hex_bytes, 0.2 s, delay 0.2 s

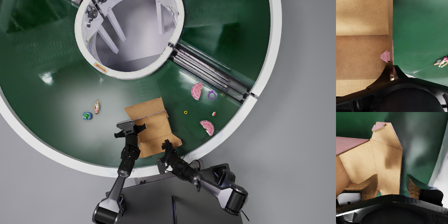R -6 1131 -155, -30 92 25, 26 33 -91, 57. L -183 1094 -15, -21 74 64, -96 -2 -29, 5. Camera 1189, 1 100 4, 100 -1 0

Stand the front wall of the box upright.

7FF8067FF800800800509800800800800800800FFF
